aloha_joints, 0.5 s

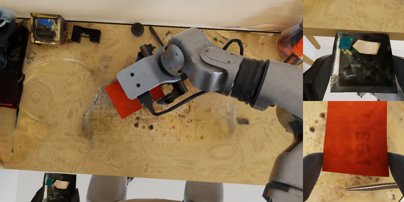R joints -84 -39 78 -2 23 30 62, 239 12 66, -21 38 -90, 87 49 0, 76. L joints 65 22 -5 -4 -20 -36 -12, 11 205 -1, 80 -6 -60, -4 -100 5, 70. Camera 158 -1 699, 7 1 -100, 0 -100 -1
[1.127, 0.376, -0.090, -0.066, -0.343, -0.636, -0.212, 0.85, -1.465, -0.682, 1.354, -0.033, 0.399, 0.528, 1.079, 0.92]

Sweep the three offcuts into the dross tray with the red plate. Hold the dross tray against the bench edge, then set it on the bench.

[1.127, 0.376, -0.090, -0.066, -0.343, -0.636, -0.212, 0.36, -1.562, -0.690, 1.411, -0.066, 0.356, 0.669, 1.117, 0.42]
